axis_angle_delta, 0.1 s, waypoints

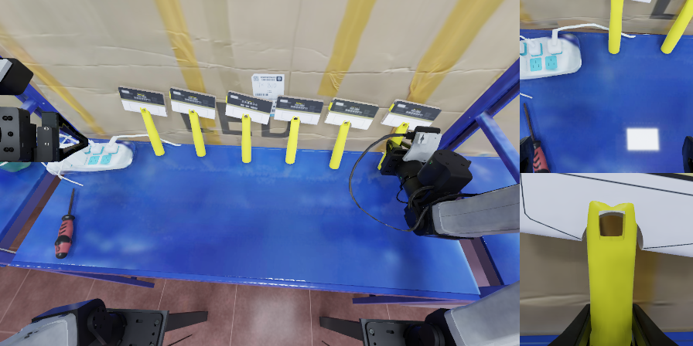R 438 -344 86, 97 -5 -22, -5 -100 0, 25. L 273 352 280, 56 0 -83, 0 -100 0, 96. Camera 55 1 550, 52 3 -85, 3 -100 -1

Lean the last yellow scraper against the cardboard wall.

right position: 0.2 0.2 0.2; rotation: 0.15 -0.99 0.04 0.6; gripper: 2.1
left position: 0.0 0.0 0.0; rotation: -0.84 -0.42 -0.33 0.4; gripper: 9.6
